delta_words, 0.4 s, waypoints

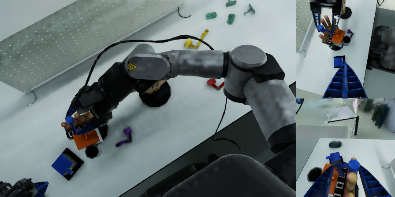R -218 837 90, -71 46 -54, -60 1 80, 54. L -263 734 -78, 39 82 41, 73 0 -69, 0. Camera 1055, 0 98 20, 100 0 0

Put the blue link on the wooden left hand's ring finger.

R right 0 tipaway 0 open 15 L left 1 down 1 tipaway 0
